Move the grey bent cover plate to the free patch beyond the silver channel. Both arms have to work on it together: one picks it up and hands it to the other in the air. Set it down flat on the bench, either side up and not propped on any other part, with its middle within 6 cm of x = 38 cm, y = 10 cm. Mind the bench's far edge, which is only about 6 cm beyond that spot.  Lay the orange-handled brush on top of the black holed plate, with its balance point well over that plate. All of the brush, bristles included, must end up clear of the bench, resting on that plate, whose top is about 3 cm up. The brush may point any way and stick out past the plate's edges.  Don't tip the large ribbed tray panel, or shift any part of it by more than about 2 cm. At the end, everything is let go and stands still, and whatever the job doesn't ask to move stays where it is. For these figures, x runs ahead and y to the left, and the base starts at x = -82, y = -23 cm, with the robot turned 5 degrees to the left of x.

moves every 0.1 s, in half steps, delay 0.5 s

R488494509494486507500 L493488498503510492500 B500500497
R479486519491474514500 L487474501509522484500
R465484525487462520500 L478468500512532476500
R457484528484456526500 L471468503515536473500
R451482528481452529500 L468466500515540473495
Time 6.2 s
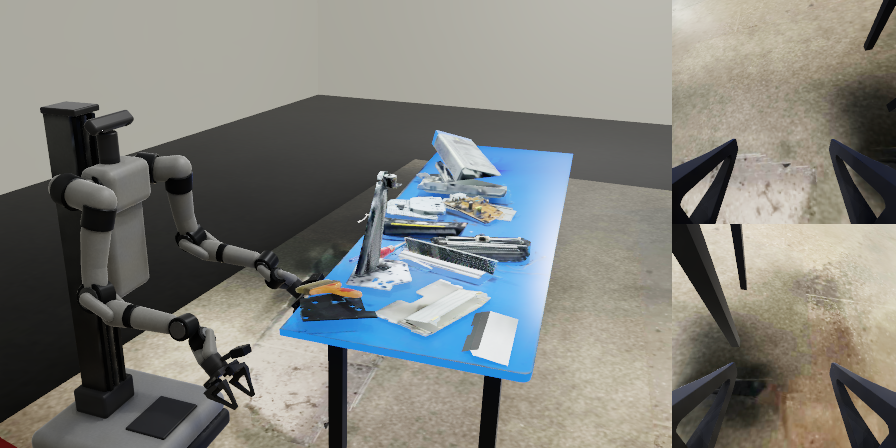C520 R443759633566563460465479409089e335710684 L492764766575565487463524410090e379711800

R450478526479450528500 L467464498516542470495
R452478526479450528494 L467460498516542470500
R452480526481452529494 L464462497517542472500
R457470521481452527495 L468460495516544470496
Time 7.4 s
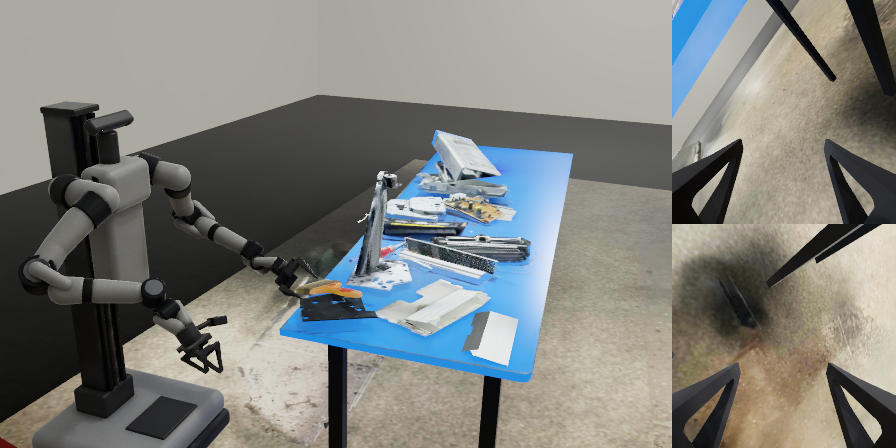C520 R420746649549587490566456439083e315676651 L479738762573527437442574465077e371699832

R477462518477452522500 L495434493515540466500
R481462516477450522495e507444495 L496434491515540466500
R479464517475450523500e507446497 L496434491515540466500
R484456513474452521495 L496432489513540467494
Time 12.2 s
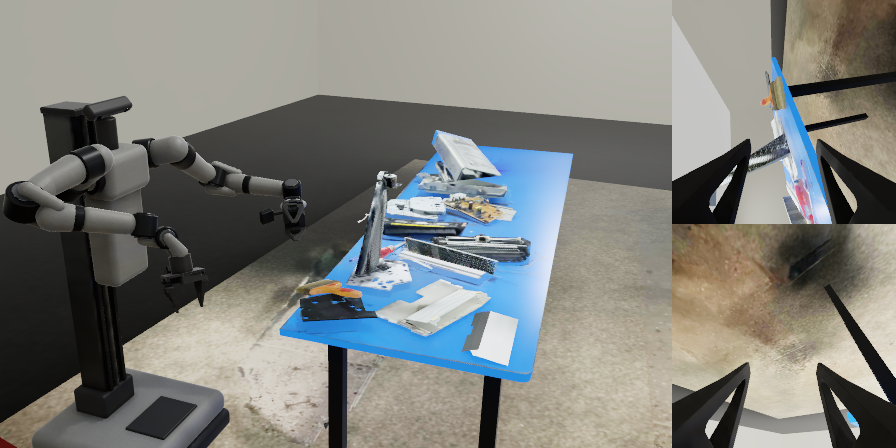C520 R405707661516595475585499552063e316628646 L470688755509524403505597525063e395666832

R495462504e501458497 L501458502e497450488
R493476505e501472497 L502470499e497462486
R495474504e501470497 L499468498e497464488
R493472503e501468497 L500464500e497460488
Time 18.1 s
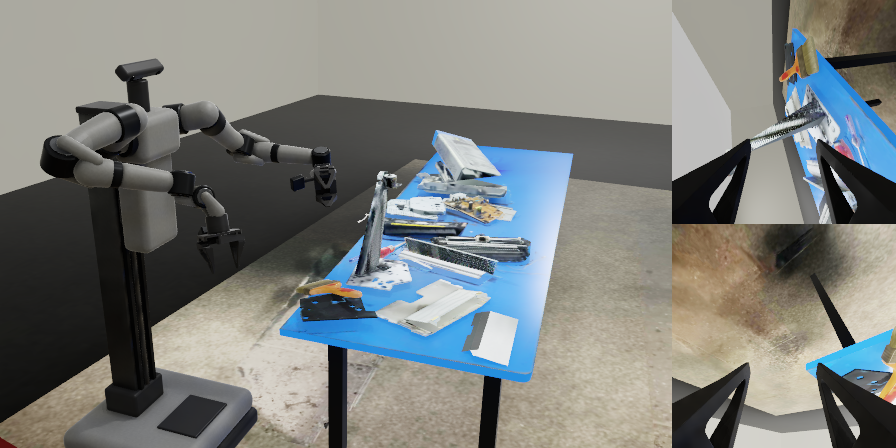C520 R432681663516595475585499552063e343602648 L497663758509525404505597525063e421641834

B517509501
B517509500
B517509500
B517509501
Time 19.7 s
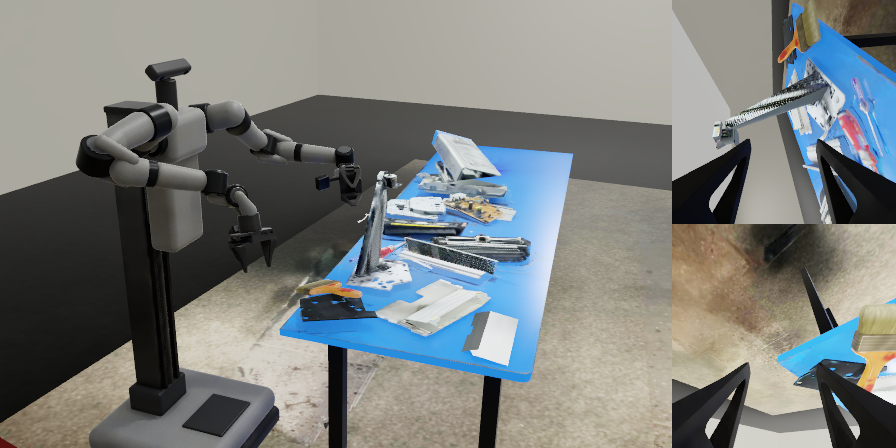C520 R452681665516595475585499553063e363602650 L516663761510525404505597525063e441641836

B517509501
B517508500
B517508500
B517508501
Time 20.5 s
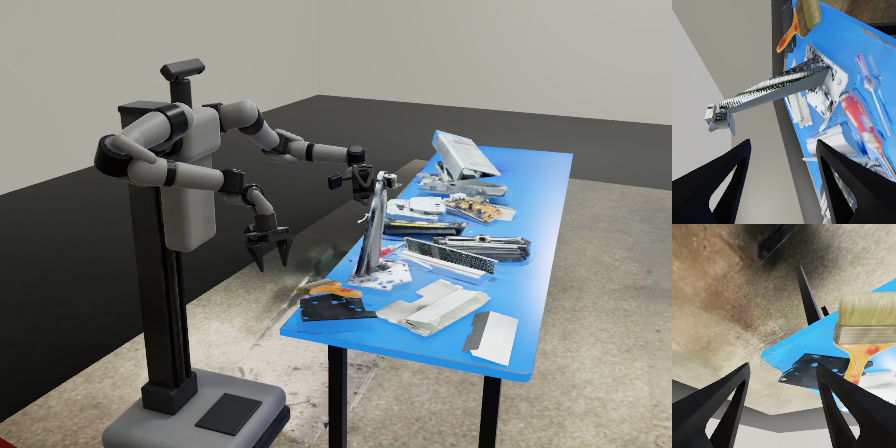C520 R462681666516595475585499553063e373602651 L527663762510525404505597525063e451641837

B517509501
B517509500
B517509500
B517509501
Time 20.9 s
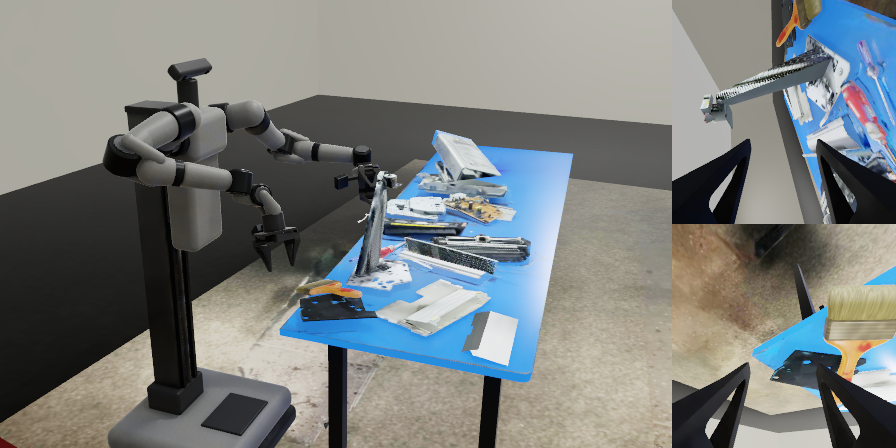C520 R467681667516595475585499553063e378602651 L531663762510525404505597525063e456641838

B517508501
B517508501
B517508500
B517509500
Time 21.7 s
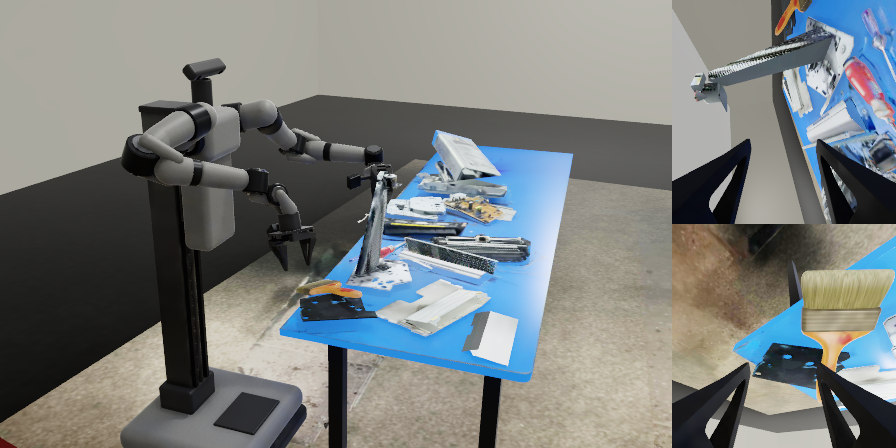C520 R478681668516595475585499553063e389602652 L541663763510525404505597525063e466641839

B517509501
B517509501
B517509501
B517508500
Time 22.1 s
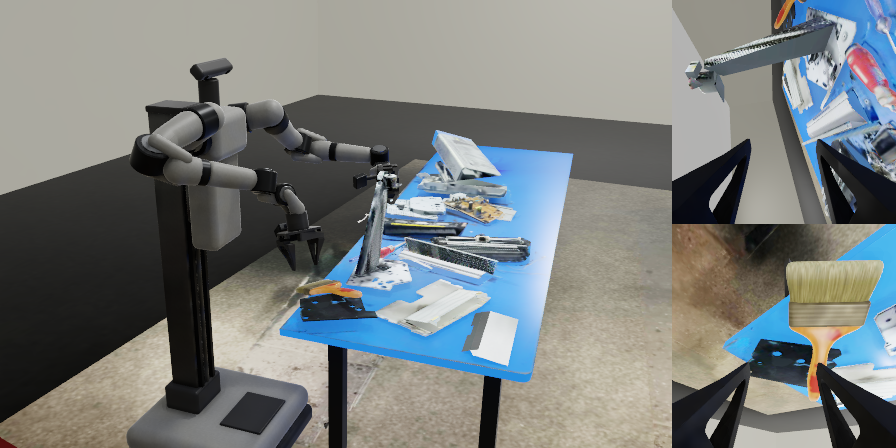C520 R483681669516595475585499553063e394602652 L546663764510525404505597525063e470641839

B517508500
B517508501
B517509501
B517509500
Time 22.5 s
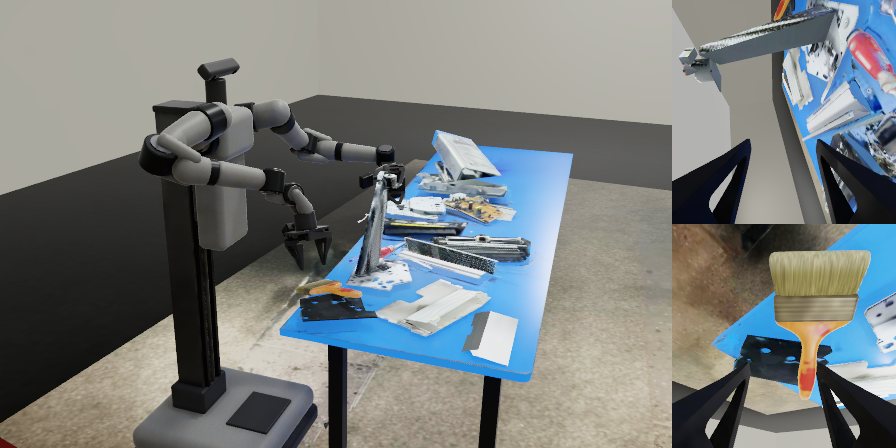C520 R488681669516595475585499553063e399602653 L552663765510525404505597525063e475641840

B517509500
B517509501
B512507501
B508504500
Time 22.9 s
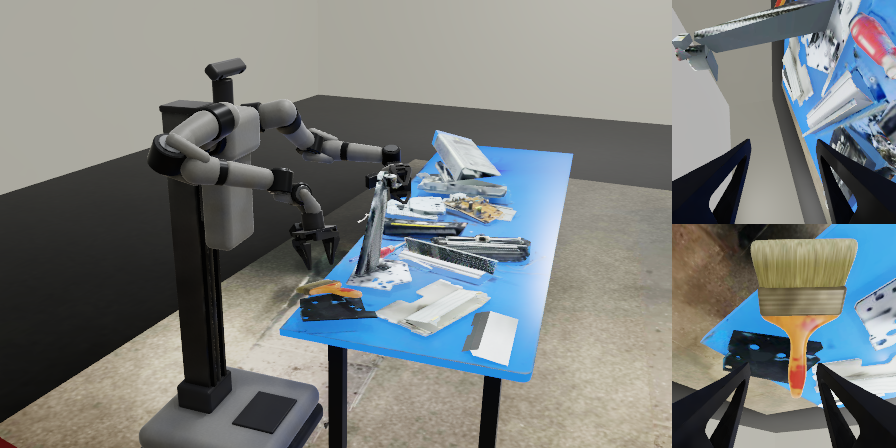C520 R493681670516595475585499553063e404602653 L556663765510525404505597525063e480641840

hold
hold
hold
hold
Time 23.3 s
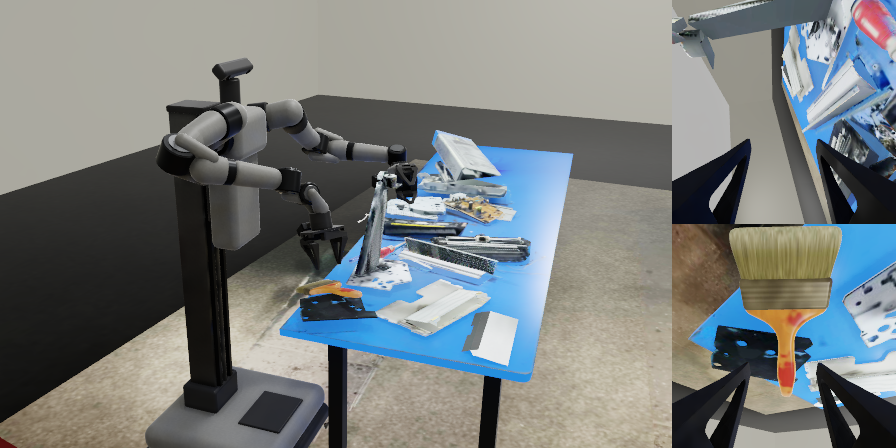C520 R498681670516595475584499553063e408602654 L561663766511525404505597525063e485641841

R502522493501498502492
R503542486501498502492
R504534488
R505526492500498500495
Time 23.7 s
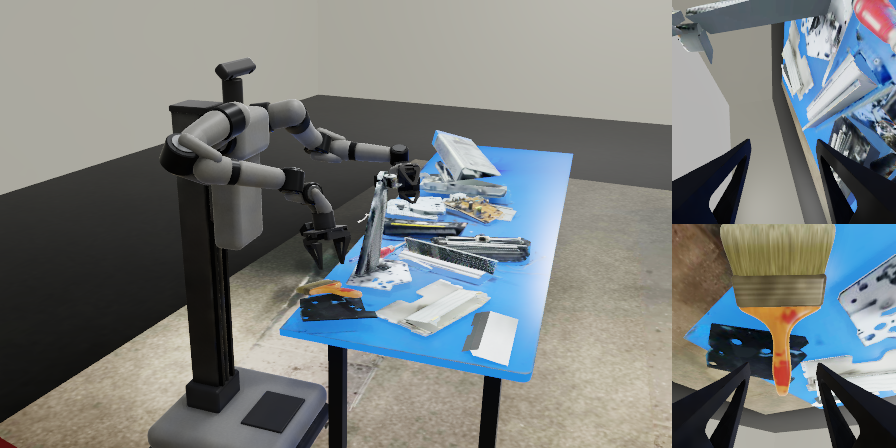C520 R499681670516595475584499554063e410603654 L562663766511525404505597525063e486641841

R510526492499498498495
R507530489
R504526494e511504502
R506520493e511500502
R510506492
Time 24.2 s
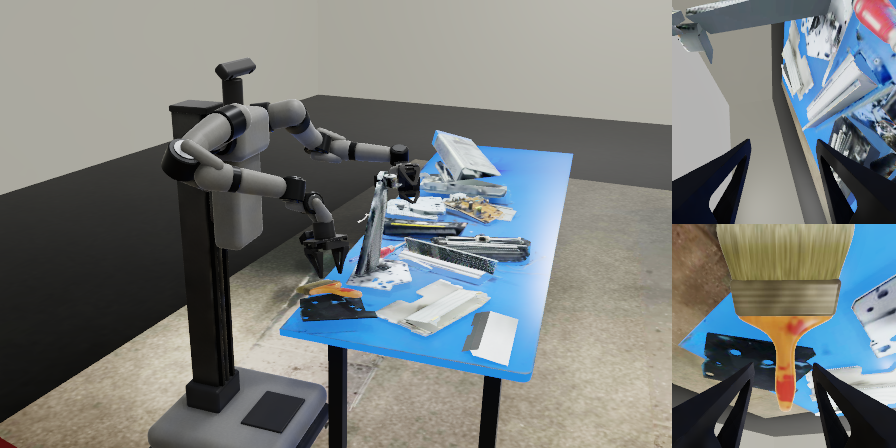C520 R499688669515596476584500555054e411606653 L562663766511525404505597525063e486641841

R515498490
R512506491
R510510492
R508510493
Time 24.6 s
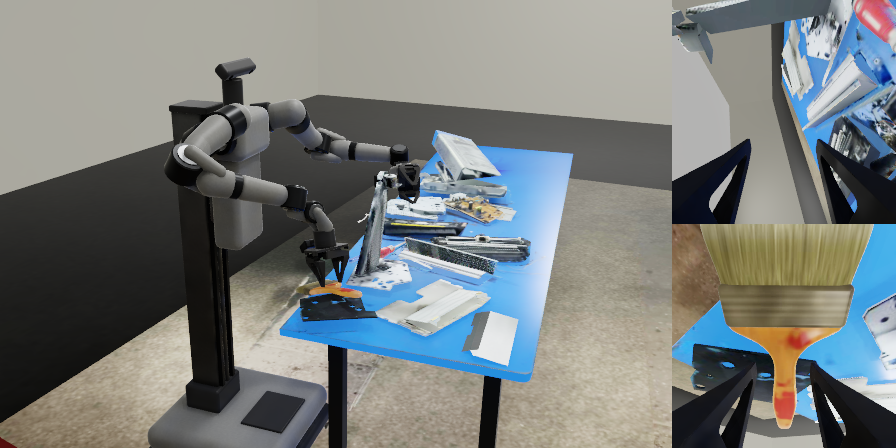C520 R498695668513596477584501555051e412608653 L562663766511525404505597525063e486641841

R506506493499500498460
R506500493499500498460
R505498496499500498464
R505498496499500498473
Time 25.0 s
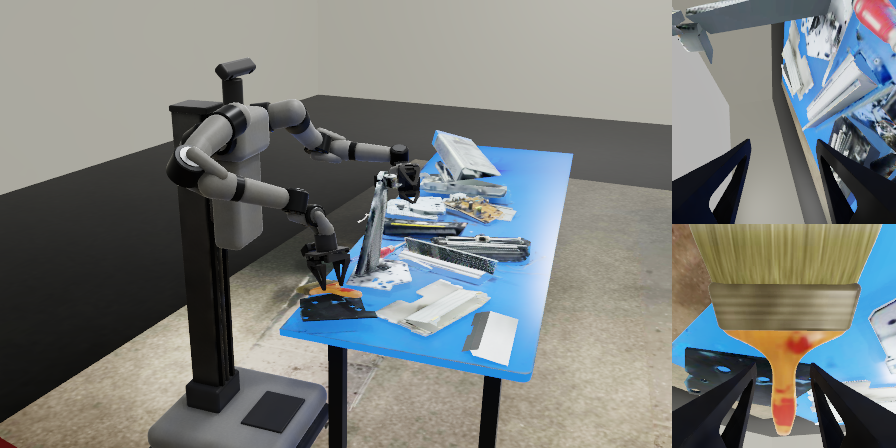C520 R500696667515596476584501555051e413609654 L562663766511525404505597525063e486641841

R505498496499500498473
R505496496499500498473
R505496496
R505498496
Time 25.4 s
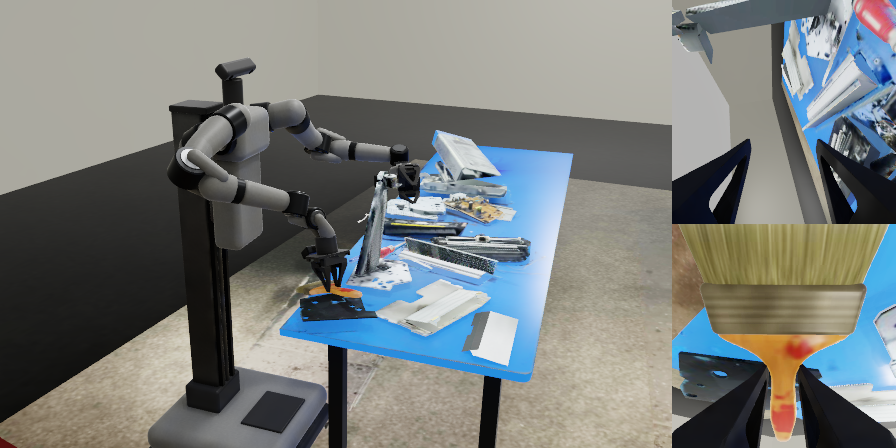C520 R500697667515596476584501555028e414610654 L562663766511525404505597525063e486641841

R505498496
R503496497
R503498497
R502498495
R503498497
R502498495
R503498497
R503496497
R503498497
R502498495
R502498495
R503498497
R503496497
R502498495
R503498497
R503498497
R502498495
R502498495
R503498497
R503498497
R503498497
R503498497
R502498495
R501480497508500505490
R499462498517500511490
R509450473518500513490
R512450446518500513490
R512470429512502510490
R513484433509500507490
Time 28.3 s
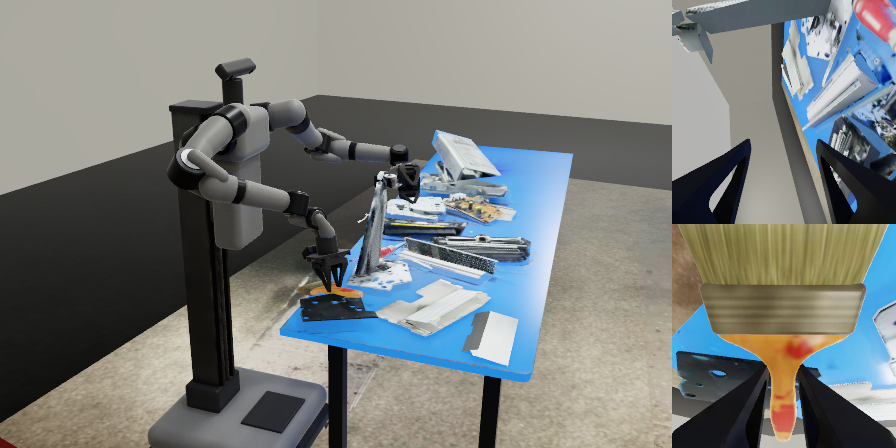C520 R500697667514597479583500555028e414610653 L562663766511525404505597525063e486641841

R513492439509500507490
R510492460506500504490
R511498468503500503490
R511504472505498502490
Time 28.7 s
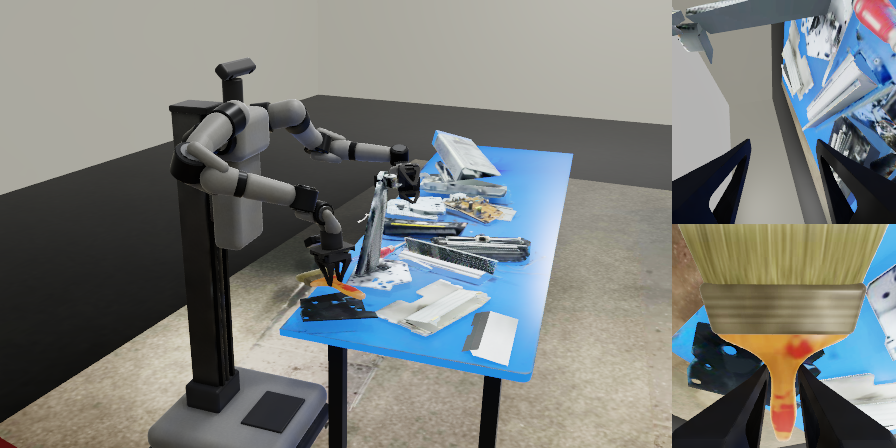C520 R502689658506599492583500555028e416608653 L562663766511525404505597525063e486641841

R509506467
R505506473503500503490
R506506481
R503508492
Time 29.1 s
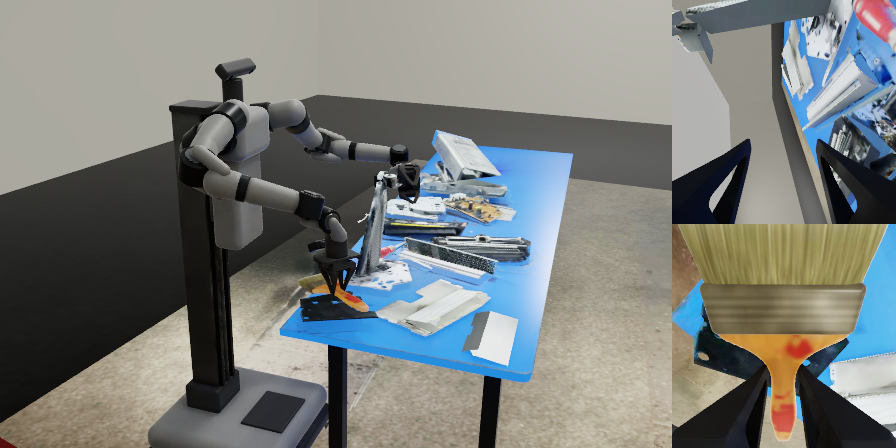C520 R503690648502600497583500556028e420610653 L562663766511525404505597525063e486641841

R502508499
R500512500
R501512497
R502510499
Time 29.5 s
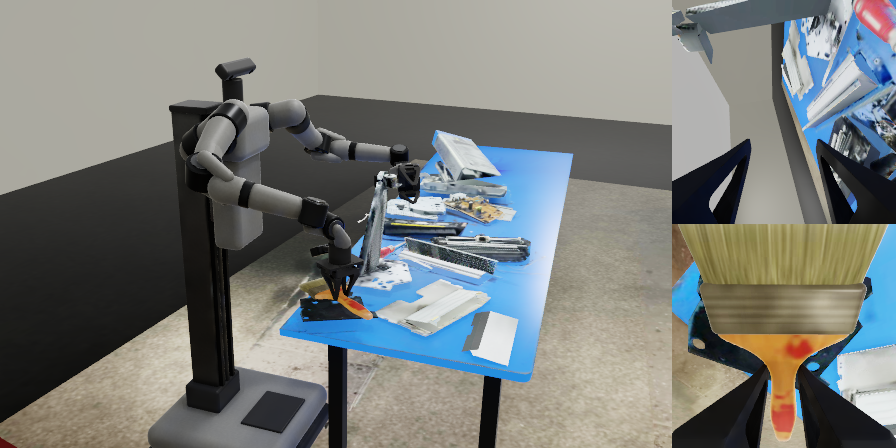C520 R505691642501600500584499555028e423613654 L562663766511525404505597525063e486641841

R503506501
hold
R504496499
R504494499
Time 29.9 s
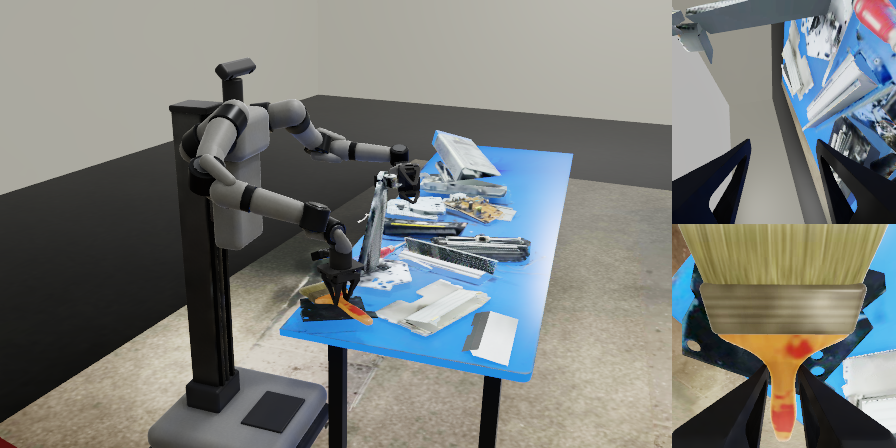C520 R505694641500600499583501555028e424615654 L562663766511525404505597525063e486641841

R504494499
R503494501
R502496499
R502496499
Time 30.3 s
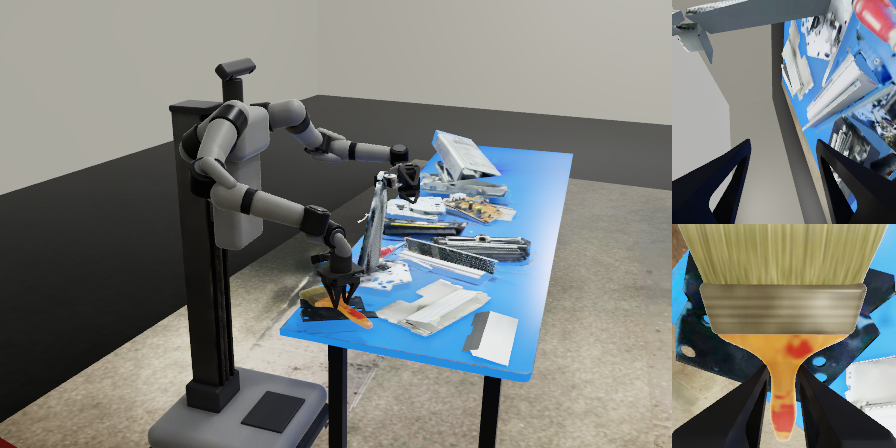C520 R504696642500600499583501555028e425616654 L562663766511525404505597525063e486641841

R503494501
R503494501
R502494499
R502496499
R502496499
R502496499
R502494499
R503494501
R503496501
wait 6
R500498500500500500518
R501498497500500500518
R501498497500500500516
hold
hold
hold
hold
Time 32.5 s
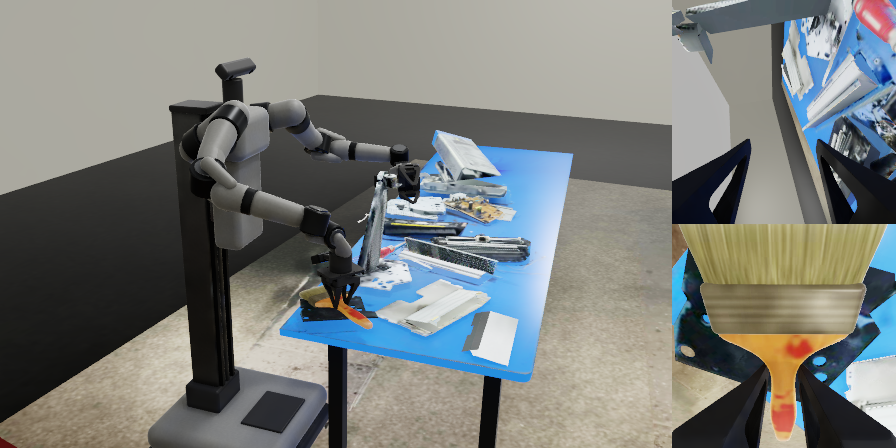C520 R505696641500600499583500555042e425616654 L562663766511525404505597525063e486641841

R498470501501500502506
R498440501500500500506
R503430484497512499511
R503442473498524501509
R503474463498542501513
R504498454500554500510
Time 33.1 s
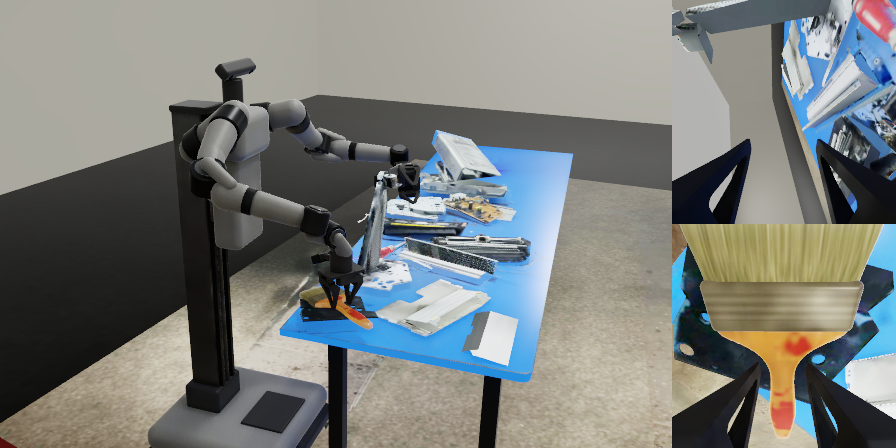C520 R505694642500600501584499555046e425615654 L562663766511525404505597525063e486641841

R501508451501558502513
R502512450503558501509
R505512451502558499513
R507510457502558499510
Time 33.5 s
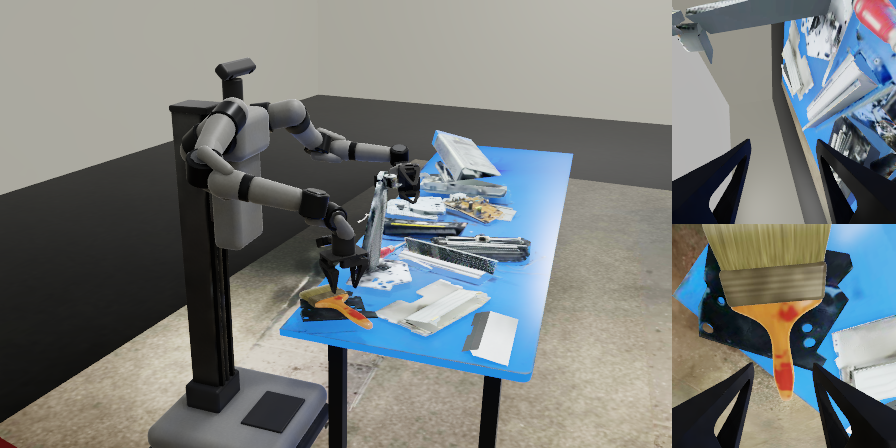C520 R508682637503600500592497540060e423610653 L562663766511525404505597525063e486641841

R509508456502558499514
R510508453502558499509
R504506477502534499505
R501502502503508501500
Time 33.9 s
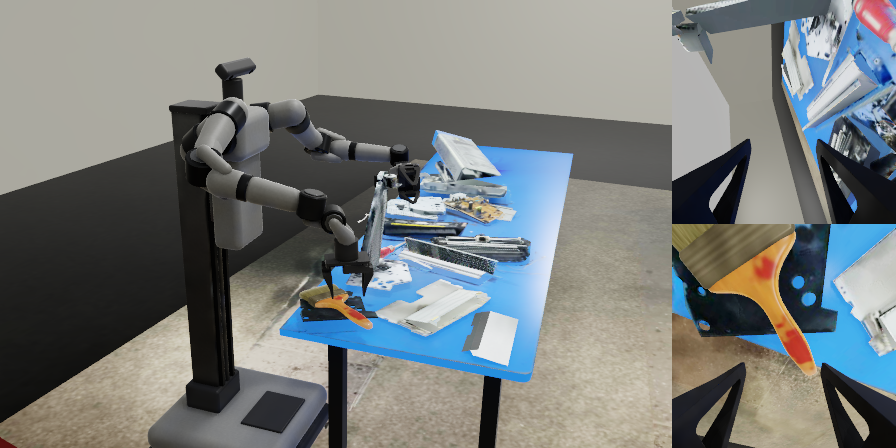C520 R509683626504600498600496498076e424610654 L562663766511525404505597525063e486641841

R498500505
R497502503
R497500503
R498500505
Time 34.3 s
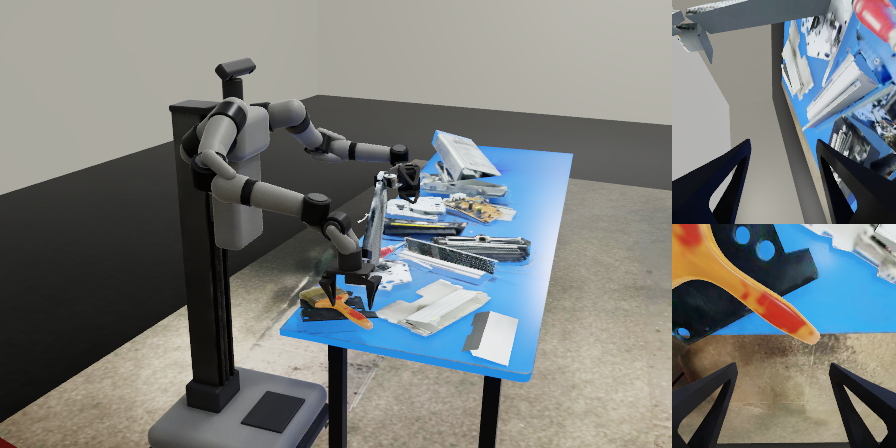C520 R511685617505600497593494463088e426613654 L562663766511525404505597525063e486641841

R498500505
R497502503
hold
R497500503
R498500505
R497500503
R496500501
R497500503
R498500505
R498500505
hold
hold
R496502501
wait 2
B506501501
B511502501
B515502501
B518502501
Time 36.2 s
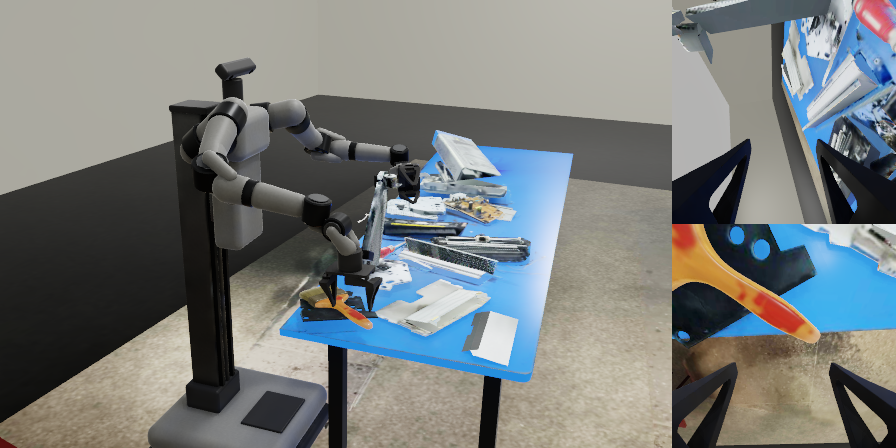C520 R511685618505600497593495463088e427613654 L562663766511525404505597525063e487641841

B519502501
B519501501
B519501501
B519501501
B519502501
B519502500
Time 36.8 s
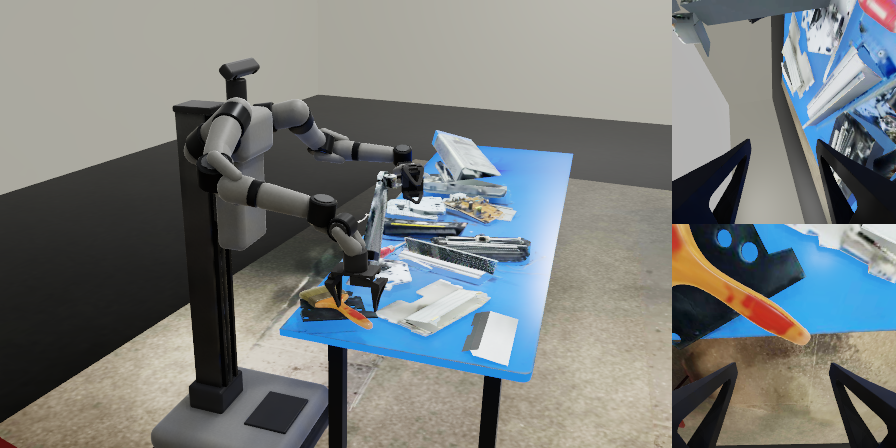C520 R515685617505600497593495463088e431613653 L566663765511525404505597525063e490641840

B519502501
B519502501
B519501501
B519501501
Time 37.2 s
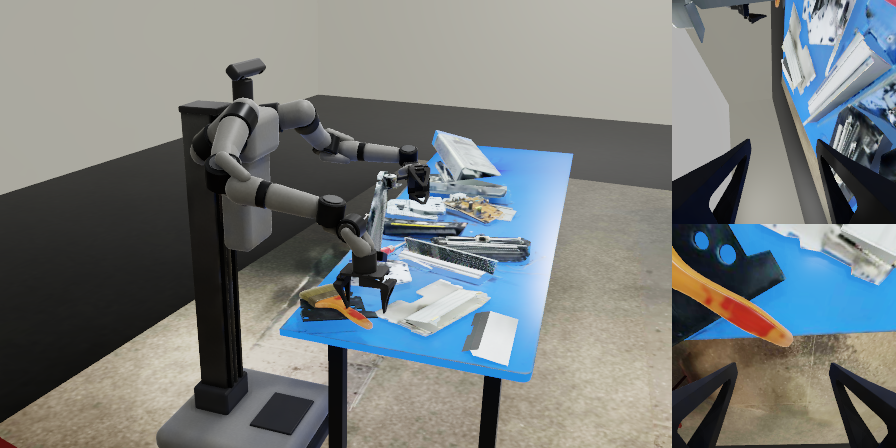C520 R520685615505600497593495463088e436613651 L571663764511525404505597525063e495641838

B519501501
B519502500
B519502500
B519502501
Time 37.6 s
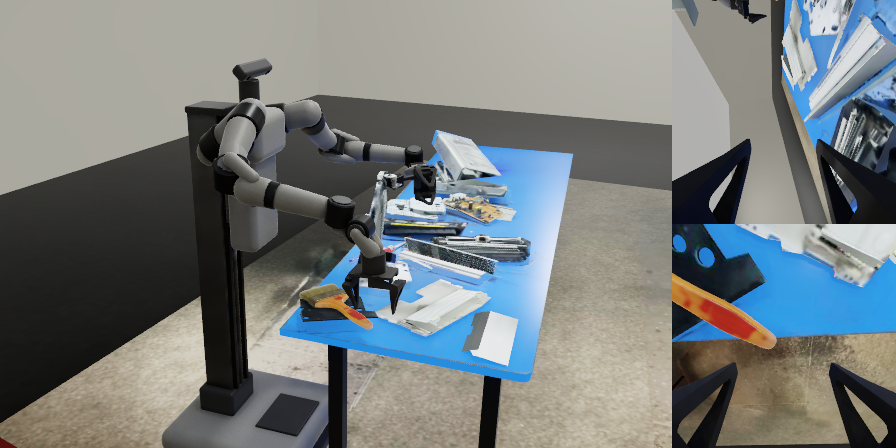C520 R525685614505600497593495463088e441613650 L576663762511525404505597525063e499641837

B519502501
B519501501
B518501501
B518501501
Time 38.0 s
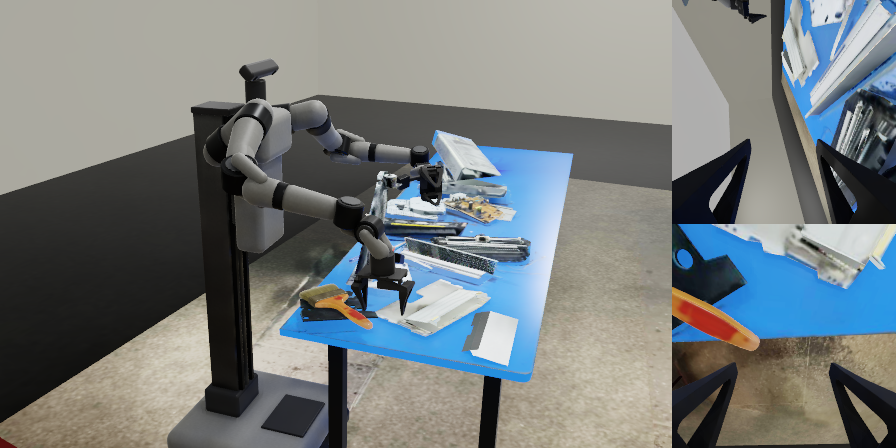C520 R530685612505600497593495464088e446613648 L581663761511525404505597525063e504641835

B518502501
B519502501
B519502501
B519502501
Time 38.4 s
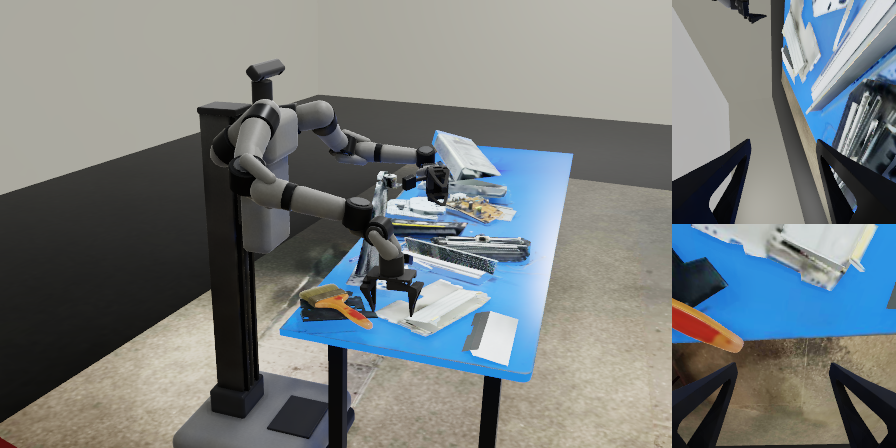C520 R535685611505600497593495464088e451613647 L585663760511525404505597525063e509641834

B519501501
B519501501
B519501501
B519502501
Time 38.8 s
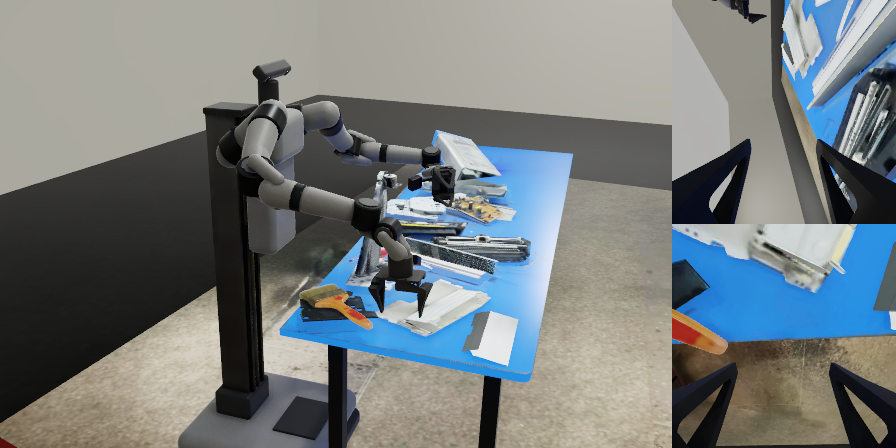C520 R540685610505600497593495464088e456613645 L590663758512525404504597525063e513641833

B519502501
B519502501
B519502501
B519501501
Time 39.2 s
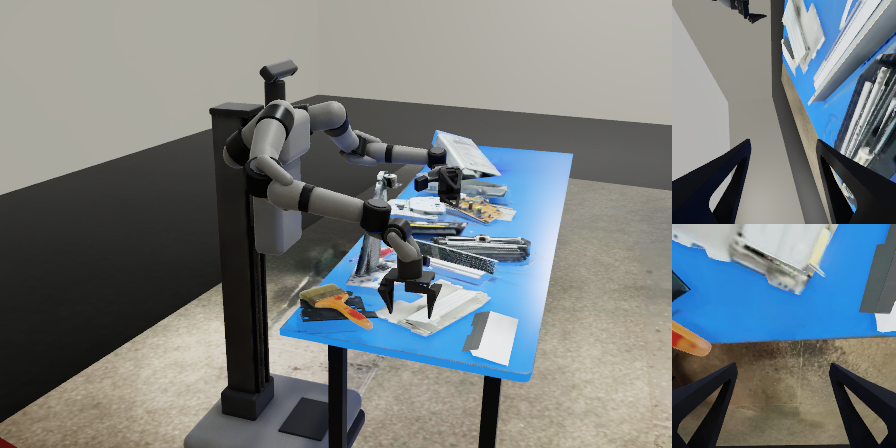C520 R545685608505600498593495464088e461613644 L595663757512525404504597525063e518641831

B519501501
B519501500
B519502500
B519502501
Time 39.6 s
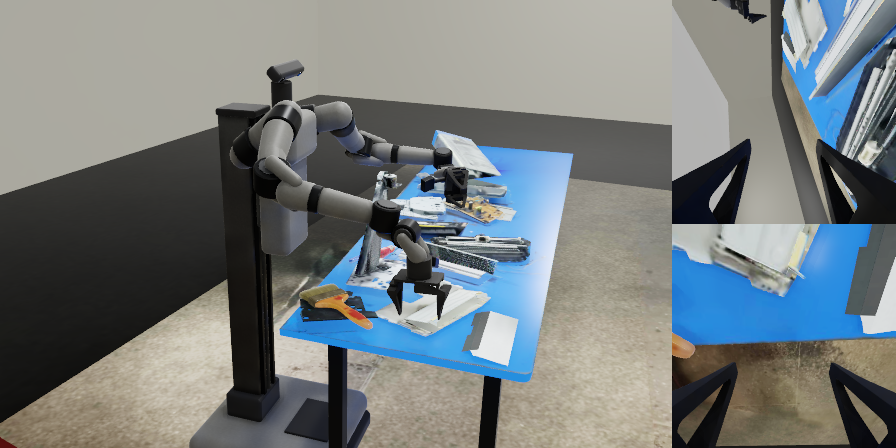C520 R551685607505600498593495464088e466613642 L600663756512525404504597525063e522641830

B519502501
B519502501
B519502501
B519501501
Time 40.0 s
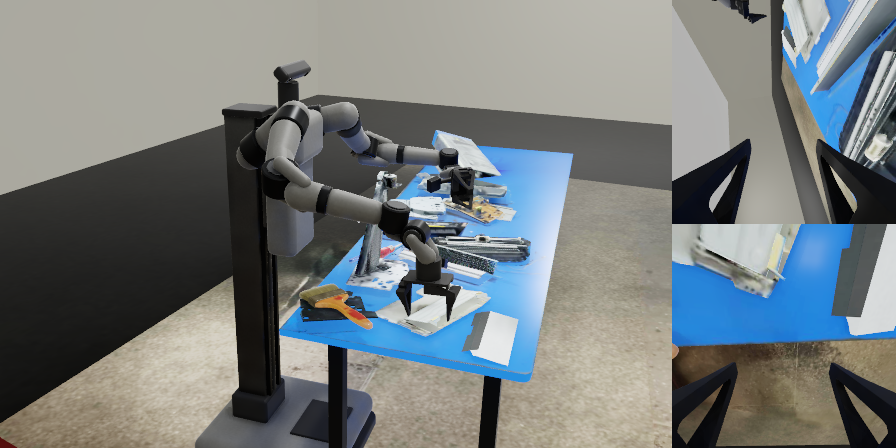C520 R555685605505600498593495464088e471613641 L605663754512525404504597525063e527641828

B519501501
B519501501
B519502501
B519502501
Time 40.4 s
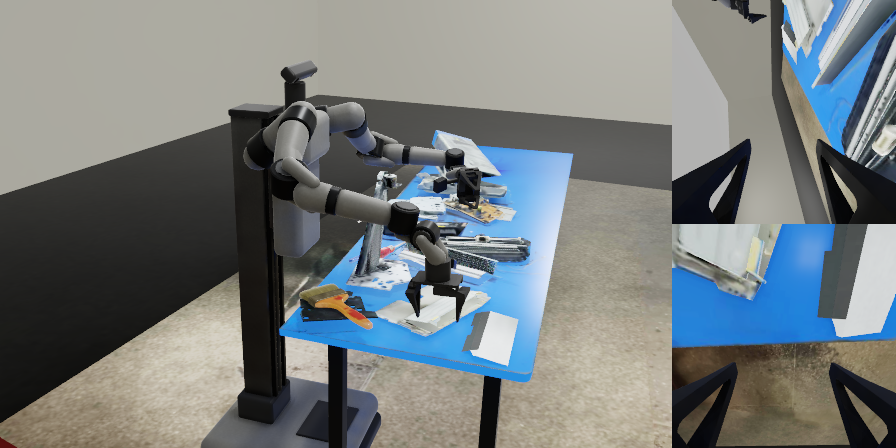C520 R561685604505600498593495465088e476613639 L609663753512525404504597525063e532641827

B519502501
B519502501
B519501500
B518501500
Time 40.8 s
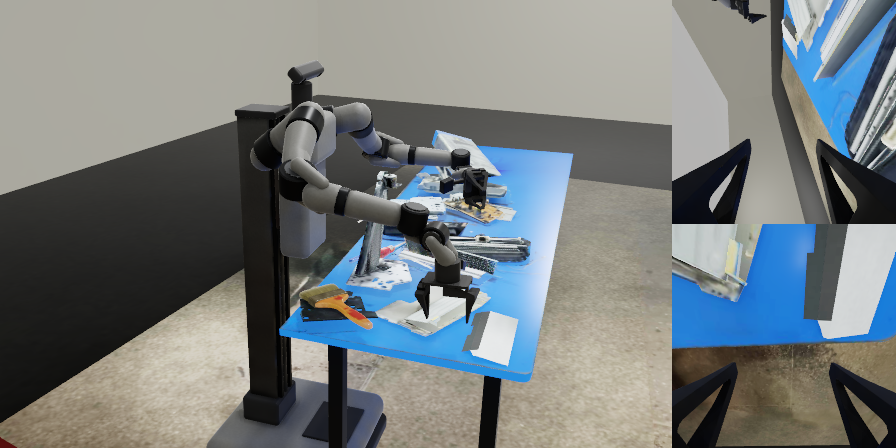C520 R566685603505600498593495465088e481613638 L614663752512525404504597525063e537641825

B518501501
B519502501
B519502501
B519502501
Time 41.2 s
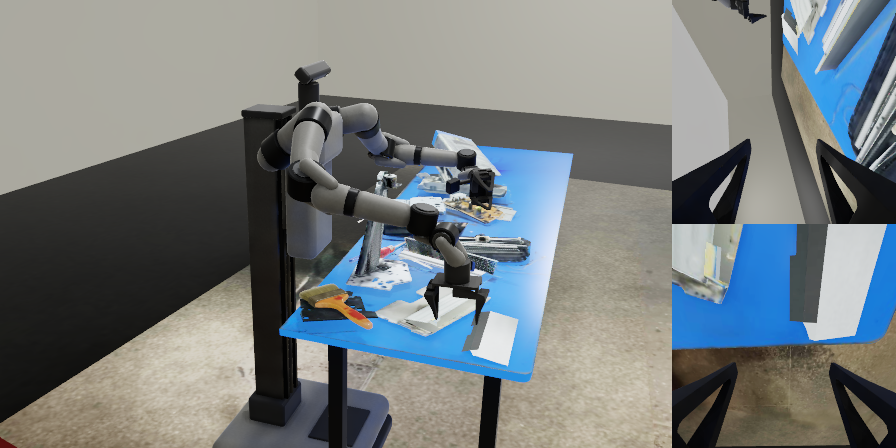C520 R571685602505600498593495465088e486613636 L619663751512525404504597525063e541641824

B519502501
B519501501
B519501501
B519501501
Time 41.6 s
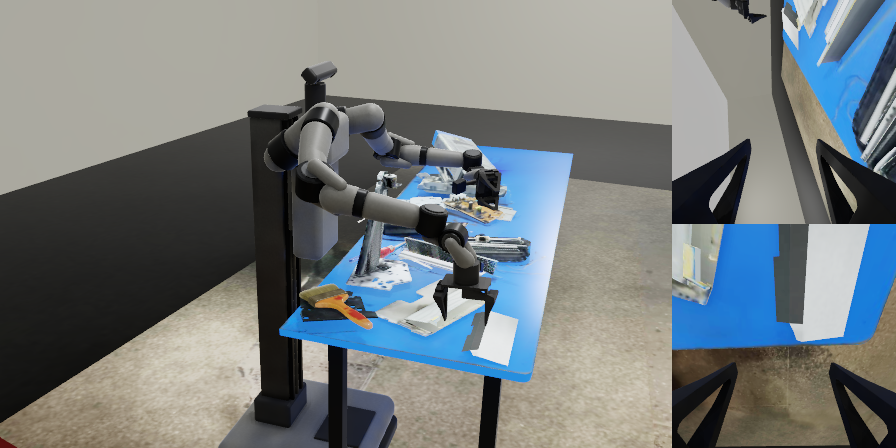C520 R576685600505600498594495465088e491613635 L624663749513525404504597525063e546641823

B519502501
B519502501
B519502501
B519502501
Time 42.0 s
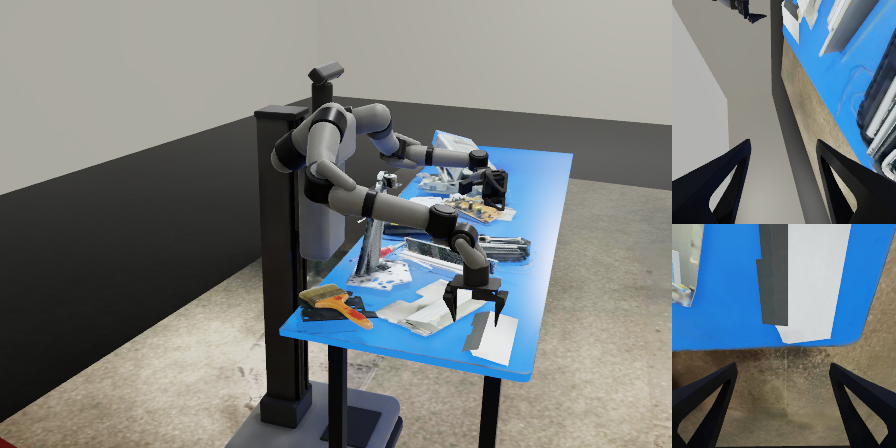C520 R581685599505600498594495465088e496613633 L629663748513525404504597525063e551641821

B514501500
B509501500
hold
hold
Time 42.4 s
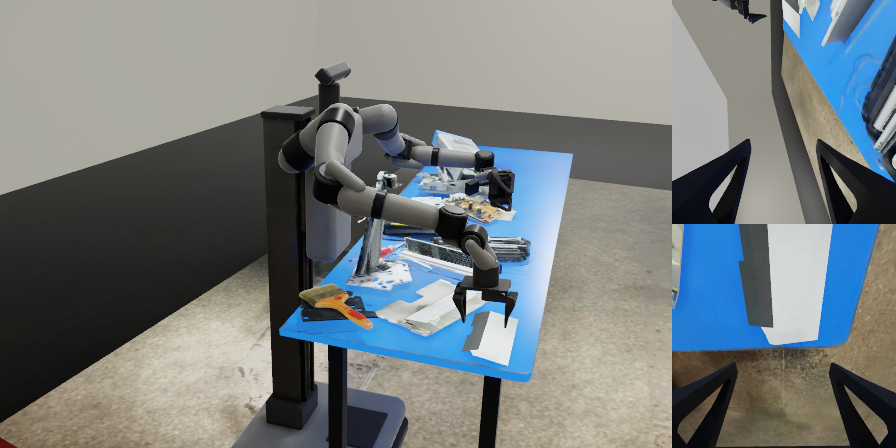C520 R586685598505600498594495465088e501613632 L633663747513525404504597525063e555641820

hold
hold
R499520498502500506500
R499542496504500511500
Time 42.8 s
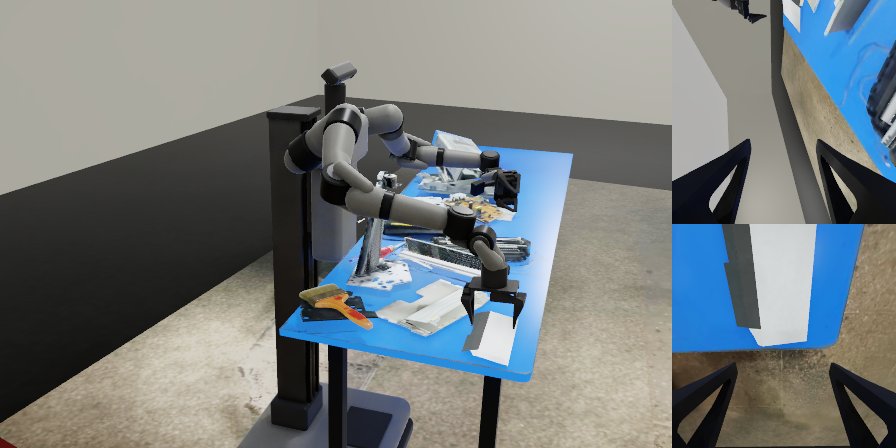C520 R589685597505600498594495465088e505614631 L636663746513525404504597525063e558641819

R497554499506498511500
R501546504505498507500
R500534500502500506500
R502524499501500504500
R499520498501498504500
R499512498
